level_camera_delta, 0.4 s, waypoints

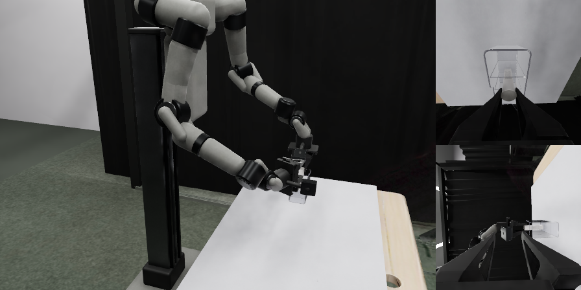R 258 457 1031, 72 0 70, -1 100 1, 49. L 309 539 1214, 0 100 2, -94 -1 35, 24. Base. Camera 644, 0 34 94, 100 0 0

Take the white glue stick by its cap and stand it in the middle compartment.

R500500500500500500501 L500512498499500500498 B500500500
